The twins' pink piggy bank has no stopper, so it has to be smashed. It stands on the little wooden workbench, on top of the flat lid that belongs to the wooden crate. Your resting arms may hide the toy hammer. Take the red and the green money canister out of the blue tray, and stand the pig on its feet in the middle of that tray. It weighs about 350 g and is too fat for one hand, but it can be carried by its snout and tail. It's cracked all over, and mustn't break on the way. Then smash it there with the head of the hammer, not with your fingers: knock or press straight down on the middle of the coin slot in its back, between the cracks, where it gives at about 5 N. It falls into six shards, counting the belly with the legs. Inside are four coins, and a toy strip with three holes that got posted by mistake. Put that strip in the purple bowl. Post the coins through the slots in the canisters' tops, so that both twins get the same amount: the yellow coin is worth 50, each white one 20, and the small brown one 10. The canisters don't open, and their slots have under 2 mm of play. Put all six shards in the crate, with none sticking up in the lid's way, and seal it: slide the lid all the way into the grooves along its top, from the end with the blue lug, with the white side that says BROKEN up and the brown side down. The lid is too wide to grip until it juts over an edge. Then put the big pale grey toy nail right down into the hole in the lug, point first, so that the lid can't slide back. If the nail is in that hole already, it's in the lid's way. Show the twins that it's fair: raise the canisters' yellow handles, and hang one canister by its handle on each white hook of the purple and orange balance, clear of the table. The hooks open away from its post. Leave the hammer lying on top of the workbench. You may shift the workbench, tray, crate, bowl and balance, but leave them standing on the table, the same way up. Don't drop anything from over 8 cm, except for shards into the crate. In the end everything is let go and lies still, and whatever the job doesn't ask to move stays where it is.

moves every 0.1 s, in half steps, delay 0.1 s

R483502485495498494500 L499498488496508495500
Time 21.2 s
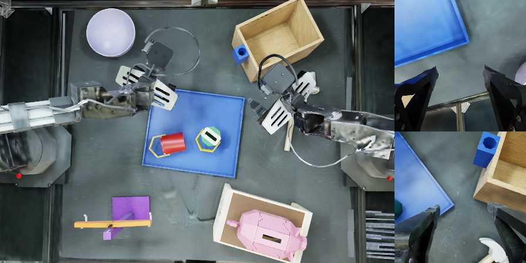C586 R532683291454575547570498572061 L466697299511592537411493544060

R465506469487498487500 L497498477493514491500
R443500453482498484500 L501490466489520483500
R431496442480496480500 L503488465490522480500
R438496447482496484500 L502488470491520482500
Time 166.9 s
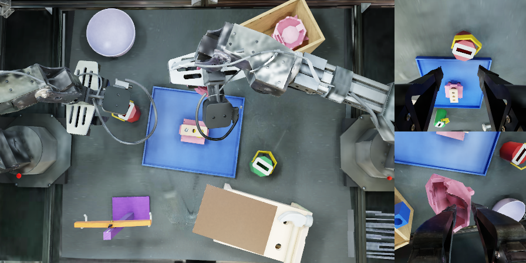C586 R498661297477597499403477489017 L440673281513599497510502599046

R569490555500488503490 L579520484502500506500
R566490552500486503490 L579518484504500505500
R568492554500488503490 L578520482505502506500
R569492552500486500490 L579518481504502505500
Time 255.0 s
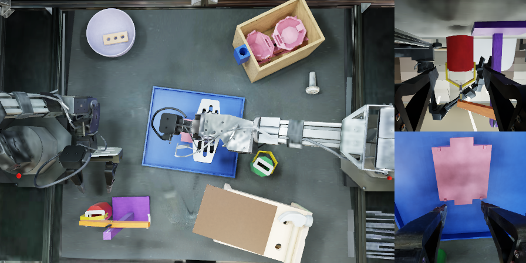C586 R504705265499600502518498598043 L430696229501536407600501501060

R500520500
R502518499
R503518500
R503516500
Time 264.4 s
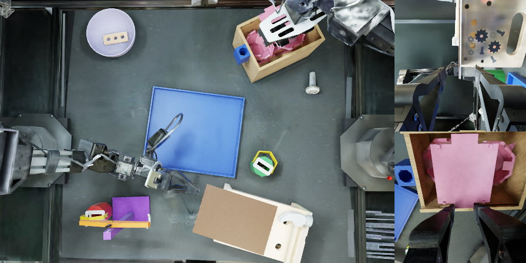C586 R545672317501600501591499542023 L494679227594501466499600498037

R506526495
R506526495
R508526494
R508522494
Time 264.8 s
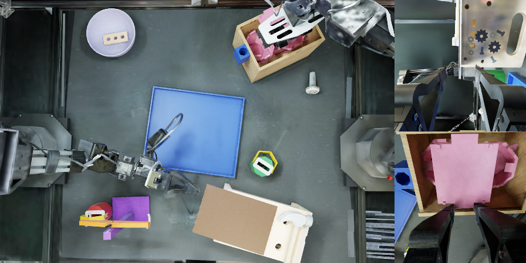C586 R545675317501600501591499542023 L494679227594501466499600498037

R508524494
R508526494
R509524495
R509524495
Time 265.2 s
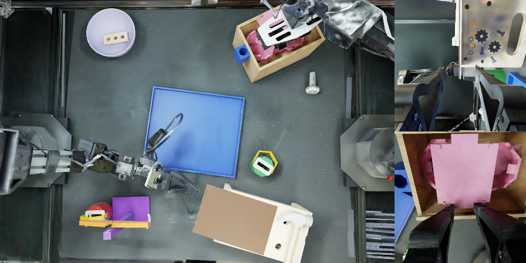C586 R545677317501600501591499542023 L494679227594500466499600498037

R509524495
R506524495
R506524495
R508526494
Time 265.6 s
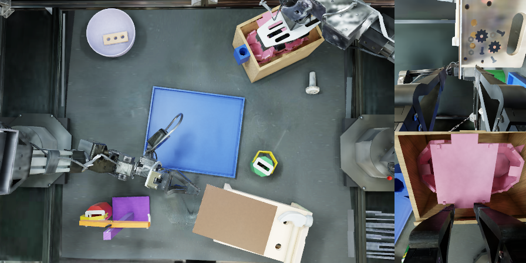C586 R545680317501600501591499542023 L494679227594500466499600498037

R509524493
R508524494
R507524492
R509526493
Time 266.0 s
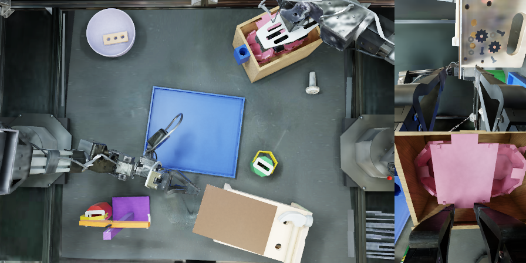C586 R545682317501600501591499542023 L494679227594500466499600498037

R500500500500500500490
R500500500
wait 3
R502502496
R505502493499498498490
R509502488
R510502484496498495490
R508506484
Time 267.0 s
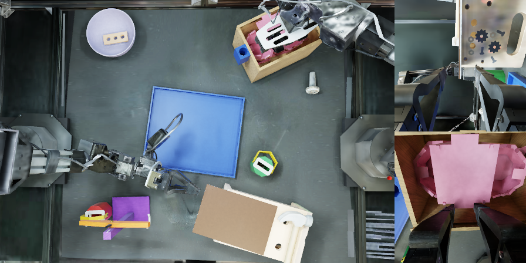C586 R545683317501600501591499542022 L494679227594500466499600498037

R507510487
R505512491
R505516491
R504518492
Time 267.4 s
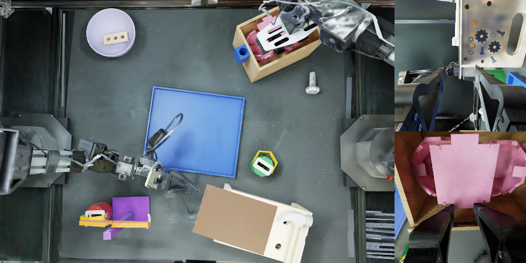C586 R546684316502600500591498542022 L494679227594500466499600498037

R504520492
R504520492
R504524492
R504520492
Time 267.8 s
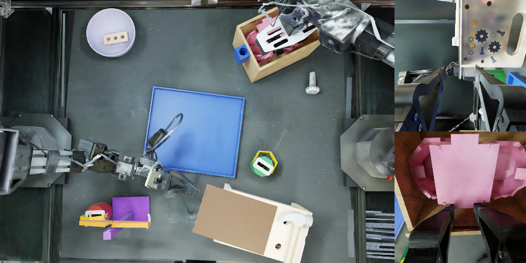C586 R546686316501600500591498541022 L494679227594500466499600498037

R505520491
R505524491
R505522491
R504520489
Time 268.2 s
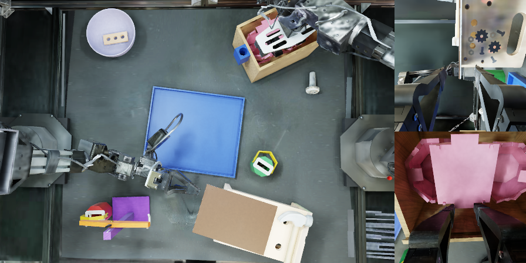C586 R546688316501600500591498541022 L494679227594500466499600498037

R505520491
R505518491
R505514491
R505510491
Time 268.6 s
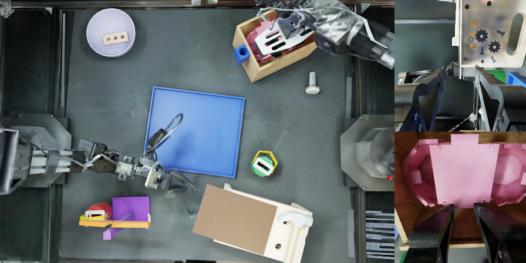C586 R546690316501600500591498541022 L494679227594500466499600498037

R504508492
R505508491
R505508491
R504506492
R501504494
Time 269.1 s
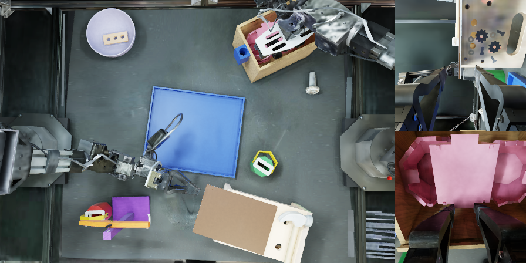C586 R547691316502600500591498541022 L494679227594500466499600498037

hold
hold
hold
hold
